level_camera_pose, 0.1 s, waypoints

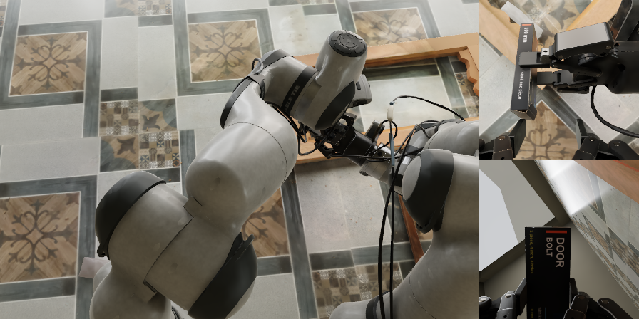R 210 991 534, -81 -1 58, -35 81 -47, 49. L 196 939 467, 0 100 -1, 79 -1 -61, 62. Camera 1192, 1 92 39, 100 -1 0
R553748384419499558465581453049 L549735367500600499579499439062

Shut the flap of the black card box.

R553748384419499558465580452049 L549735365500600500580500441062
